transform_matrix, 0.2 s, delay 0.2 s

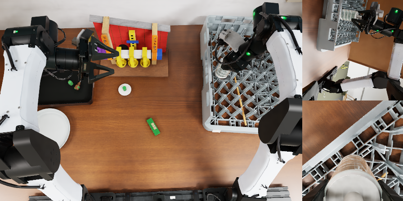R 453 -265 160, 20 22 -95, 71 -70 -2, 50. L 382 126 296, 9 -93 -34, 19 -32 93, 72. Camera 70 27 792, 36 -1 -93, -4 -100 0
right matrix: 0.674 0.710 0.202 0.453 0.674 -0.704 0.224 -0.265 0.302 -0.015 -0.953 0.160; gripper: 0.050
left matrix: 0.978 0.188 0.090 0.382 0.148 -0.323 -0.935 0.126 -0.147 0.928 -0.344 0.296; gripper: 0.072

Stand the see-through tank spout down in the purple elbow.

right matrix: 0.487 0.746 0.454 0.436 0.706 -0.642 0.298 -0.215 0.514 0.175 -0.840 0.206; gripper: 0.036
left matrix: 0.977 0.196 0.087 0.381 0.147 -0.317 -0.937 0.125 -0.156 0.928 -0.338 0.295; gripper: 0.073
